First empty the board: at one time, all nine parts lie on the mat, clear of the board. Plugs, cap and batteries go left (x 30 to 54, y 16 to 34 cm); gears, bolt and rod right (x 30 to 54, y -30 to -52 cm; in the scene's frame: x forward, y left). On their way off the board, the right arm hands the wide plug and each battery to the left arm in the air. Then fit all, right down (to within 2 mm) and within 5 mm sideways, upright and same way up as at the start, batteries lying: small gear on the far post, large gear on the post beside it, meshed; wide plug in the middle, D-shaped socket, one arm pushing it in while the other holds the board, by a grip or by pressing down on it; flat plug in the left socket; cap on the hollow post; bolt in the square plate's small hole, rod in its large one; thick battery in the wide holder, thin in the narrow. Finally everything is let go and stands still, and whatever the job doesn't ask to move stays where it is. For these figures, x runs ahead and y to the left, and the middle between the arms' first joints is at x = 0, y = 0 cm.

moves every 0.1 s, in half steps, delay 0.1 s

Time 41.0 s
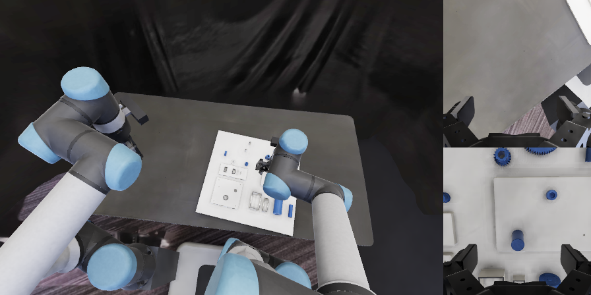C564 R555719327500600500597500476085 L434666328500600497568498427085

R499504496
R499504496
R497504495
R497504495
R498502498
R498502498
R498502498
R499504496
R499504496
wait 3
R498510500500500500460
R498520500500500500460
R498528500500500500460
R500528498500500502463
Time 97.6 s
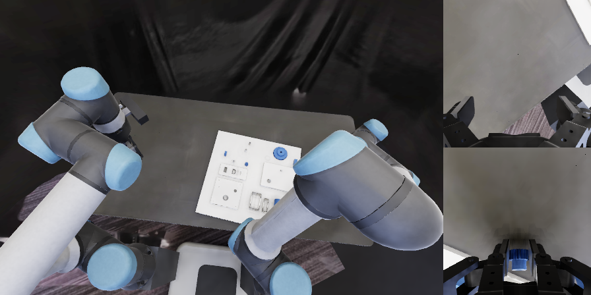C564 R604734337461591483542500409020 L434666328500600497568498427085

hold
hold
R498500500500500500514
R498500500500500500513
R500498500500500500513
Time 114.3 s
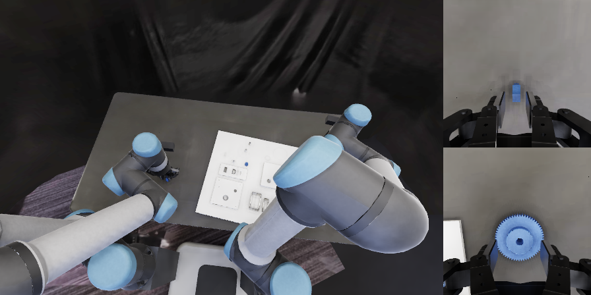C564 R612728355500600500596500473045 L449728328500600500600500491026

L502490502
hold
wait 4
L515496509
L559488532500504500500
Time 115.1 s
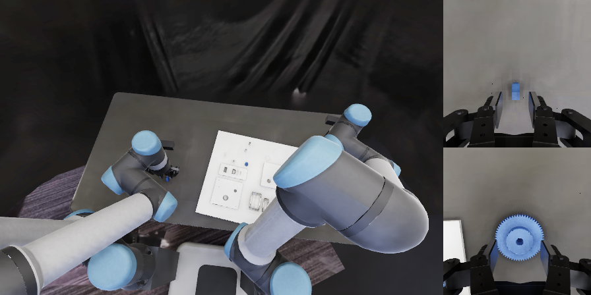C564 R612728355500600500596500473045 L449727329500600500600500491029

L625478561500508500500
L690476580500510500500
L739482580500510500500
L767494565500512500500
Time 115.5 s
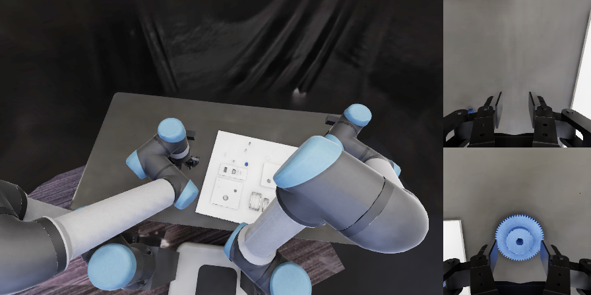C564 R612728355500600500596500473045 L473723340500600500599500487029

L773506541500512502500
L753516517500512502500
L706522498500508502500
L633520489
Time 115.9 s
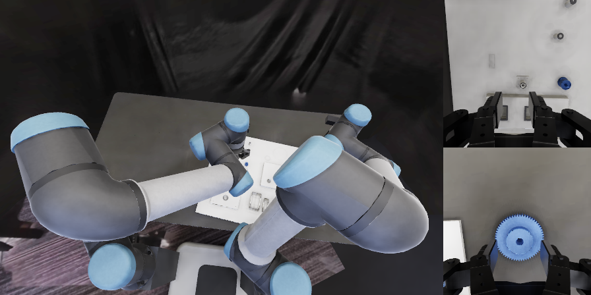C564 R612728355500600500596500473045 L520724347500600500598500480029

L561512492
L515504497
hold
hold
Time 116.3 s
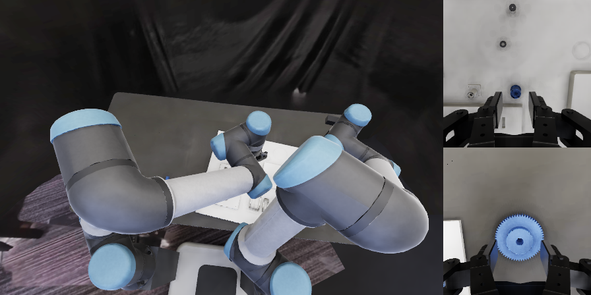C564 R612728355500600500596500473045 L532725346500600500598500478029

hold
L498512498
L498520498
L498528498
L500526498
L498520498
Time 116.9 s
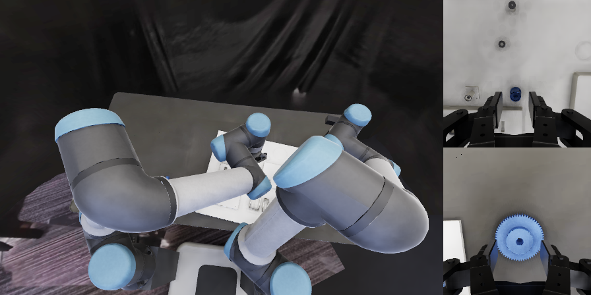C564 R612728355500600500596500473045 L532728346500600500598500478029

L498518498
L496518497
L496520497
L496516497
